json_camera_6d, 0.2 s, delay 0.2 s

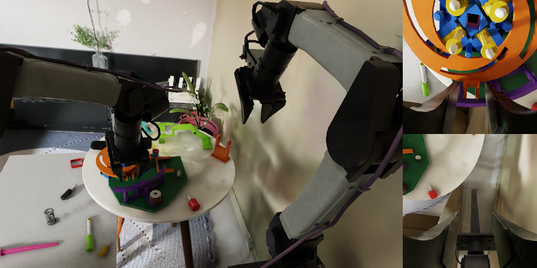R 124 -41 676, -19 52 83, 97 -3 24, 44. L -182 102 716, -23 61 76, 91 -14 38, 37. Camera 560, 11 -83 -55
{"right": {"position": [0.124, -0.041, 0.676], "rotation": [-0.148, -0.853, 0.500, 0.970, -0.026, 0.242], "gripper": 0.044}, "left": {"position": [-0.182, 0.102, 0.716], "rotation": [-0.337, -0.784, 0.522, 0.914, -0.139, 0.381], "gripper": 0.037}}

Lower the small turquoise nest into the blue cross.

{"right": {"position": [0.124, -0.041, 0.675], "rotation": [-0.148, -0.853, 0.501, 0.970, -0.027, 0.242], "gripper": 0.045}, "left": {"position": [-0.181, 0.097, 0.714], "rotation": [-0.332, -0.787, 0.520, 0.917, -0.141, 0.373], "gripper": 0.037}}
